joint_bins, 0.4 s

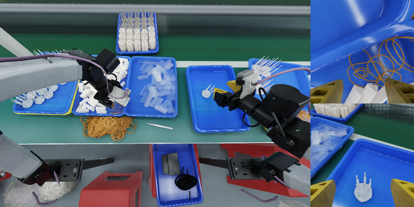R joints 25 57 20 12 -1 0, 293 -260 147, 82 40 -42, 44 -90 0, 61. L joints -33 113 77 -53 9 83, 291 185 38, -6 -14 -99, -90 43 -1, 48. Camera 58 10 576, 37 -1 -93, -1 -100 1

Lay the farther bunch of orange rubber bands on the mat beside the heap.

128 128 128 128 128 128 167 128 128 127 128 128 128 129
